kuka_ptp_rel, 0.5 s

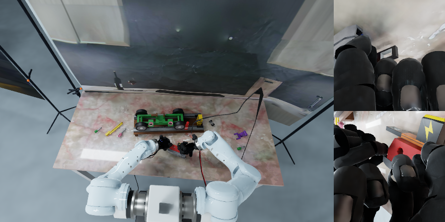R joints -53 -48 28 -75 -151 -2 -72, 387 -105 43, 43 27 -86, 51 -86 -1, 0, tips -11 -137 199, 4 -142 175, -6 -127 125, 12 -123 117, 18 -112 91. L joints 78 -65 -49 -92 70 -15 -21, 386 -10 34, -24 -46 -85, 90 -43 -3, 0, tips 8 140 202, 14 135 183, 4 121 123, 13 120 110, 29 119 94. Camera -91 -23 1274, 54 3 -84, 5 -100 0

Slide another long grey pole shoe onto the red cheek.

R: PTP_REL {A1 0.02, A2 0.13, A3 0.04, A4 -0.16, A5 0.05, A6 -0.09, A7 -0.03}
L: PTP_REL {A1 -2.61, A2 1.13, A3 -2.26, A4 -3.42, A5 -4.06, A6 -1.24, A7 -5.71}
